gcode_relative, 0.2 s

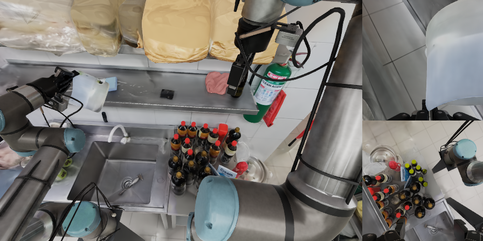R 302 -191 1380, 0 0 -100, -90 44 0, 70. L 434 400 1275, 97 -17 -18, -8 49 -87, 6. Camera -95 -60 1669, 65 3 -76, 9 -100 3

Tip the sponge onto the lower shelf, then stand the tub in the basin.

T1 G91 G1 X0.0 Y0.0 Z0.0 A0.0 B0.0 C0.0 S70.0
T2 G91 G1 X-8.0 Y13.2 Z-21.0 A12.5 B5.4 C-2.6 S0.0
